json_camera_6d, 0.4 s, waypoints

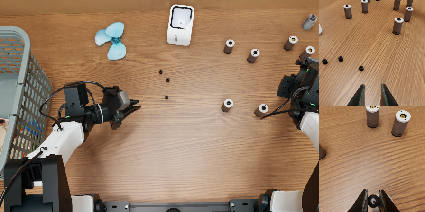R 425 -84 860, 24 -45 86, 96 26 -13, 11. L -71 -3 827, 87 -22 44, 38 86 -34, 13. Camera 902, -4 -33 -94
{"right": {"position": [0.425, -0.084, 0.860], "rotation": [0.169, -0.855, -0.491, 0.956, 0.262, -0.129], "gripper": 0.011}, "left": {"position": [-0.071, -0.003, 0.827], "rotation": [0.302, -0.460, -0.835, 0.380, 0.861, -0.337], "gripper": 0.013}}

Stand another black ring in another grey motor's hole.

{"right": {"position": [0.430, -0.072, 0.868], "rotation": [0.175, -0.852, -0.494, 0.954, 0.270, -0.128], "gripper": 0.004}, "left": {"position": [-0.071, -0.003, 0.827], "rotation": [0.302, -0.460, -0.835, 0.379, 0.862, -0.337], "gripper": 0.013}}
